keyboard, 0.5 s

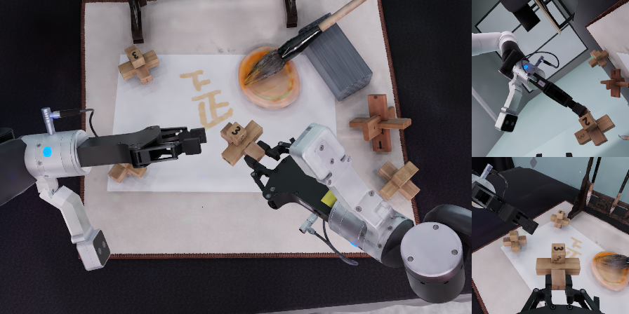R 15 716 232, -69 41 60, 65 -1 76, 17. L -71 660 234, 99 -15 4, 9 79 61, 33. Camera 860, -2 95 31, 100 2 0

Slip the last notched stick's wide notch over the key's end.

R> a5 r1 w13 e16 x17 L> a17 r2 w4 k31 q17 l11 x1
